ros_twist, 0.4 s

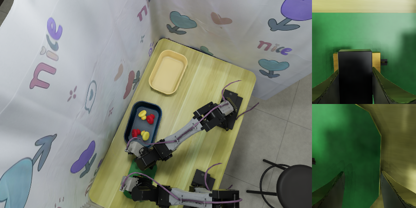R 290 189 23, 42 28 -86, 7 -96 -27, 38. L 284 299 62, 65 3 -76, 10 -99 5, 30. Camera 234 183 1348, 9 -22 -97, -93 -38 0

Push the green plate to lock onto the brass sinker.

right_twist: {linear: {x: 0.002, y: 0.007, z: 0.029}, angular: {x: 0.05, y: -0.02, z: 0.01}}
right_gripper: {position: 0.038}
left_twist: {linear: {x: 0.000, y: 0.002, z: 0.000}, angular: {x: 0.00, y: 0.00, z: 0.00}}
left_gripper: {position: 0.000}
